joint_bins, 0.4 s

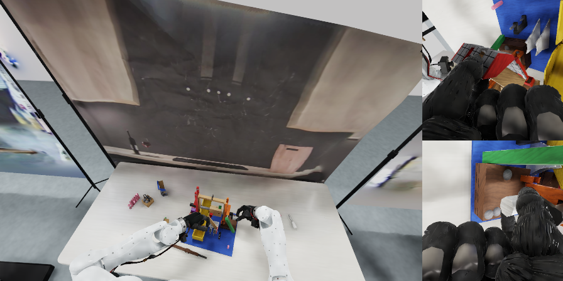R joints -74 -65 82 -85 -33 14 62, 460 -180 106, -23 88 -42, -67 17 72, 16, tips -1 -126 182, -7 -161 180, -4 -125 121, 9 -127 111, 20 -126 101. L joints 56 -37 -26 -121 -5 21 -5, 354 -18 211, -28 -90 -33, 92 -16 -35, 0, tips 12 134 178, 3 155 177, 1 125 124, 13 124 111, 23 124 101. Camera -57 -39 1274, 71 3 -71, 5 -100 1

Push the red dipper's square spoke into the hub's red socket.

128 128 128 128 128 128 128 0 128 128 128 128 128 128 128 128 128 128 128 128 128 128 128 130 126 128 133 128 124 131 0 128 128 128 128 128 128 128 128 128 128 128 128 128 128 128
